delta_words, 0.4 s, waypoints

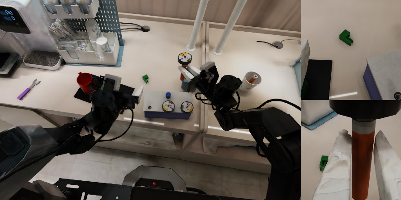R 129 544 420, -58 8 81, 81 -1 58, 18. L -79 528 327, 32 34 88, 95 -9 -31, 94. Camera 762, 0 89 45, 100 0 0

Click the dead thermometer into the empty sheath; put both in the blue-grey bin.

R right 62 down 54 away 60 tipnear 5 cw 15 tipright 2 close 18 L left 100 down 62 away 45 tipnear 7 ccw 18 tipleft 3 open 1
